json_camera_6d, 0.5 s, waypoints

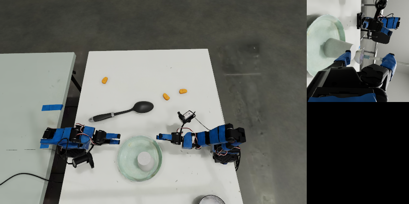R 24 143 722, -99 -5 13, 11 28 95, 75. L -144 154 703, 94 21 25, 32 -46 -83, 64. Camera 844, -1 -47 -88
{"right": {"position": [0.024, 0.143, 0.722], "rotation": [0.080, -0.959, 0.273, 0.109, 0.281, 0.954], "gripper": 0.075}, "left": {"position": [-0.144, 0.154, 0.703], "rotation": [0.063, -0.861, 0.504, 0.322, -0.461, -0.827], "gripper": 0.064}}

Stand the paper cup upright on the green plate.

{"right": {"position": [0.023, 0.170, 0.721], "rotation": [-0.132, -0.965, -0.225, 0.206, -0.249, 0.946], "gripper": 0.076}, "left": {"position": [-0.144, 0.154, 0.703], "rotation": [0.063, -0.861, 0.504, 0.322, -0.461, -0.827], "gripper": 0.063}}
